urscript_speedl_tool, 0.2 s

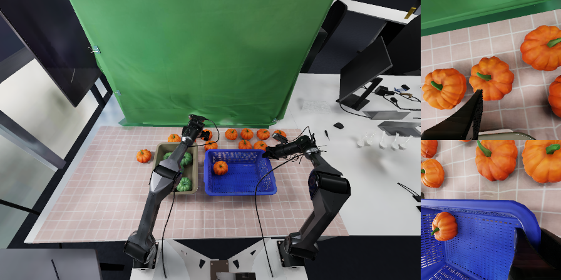R 324 760 499, -52 82 24, 85 53 1, 19. L -66 744 625, -7 87 48, 98 15 -13, 97. Camera 852, 2 78 62, 100 -3 0

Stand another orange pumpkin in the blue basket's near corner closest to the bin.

speedl(in_tool([0.000, 0.000, 0.000, 0.00, 0.00, 0.00]), a=5) # right
rq_move(221) # right
speedl(in_tool([0.006, -0.035, 0.038, -0.03, -0.01, 0.10]), a=5) # left
rq_move(4) # left
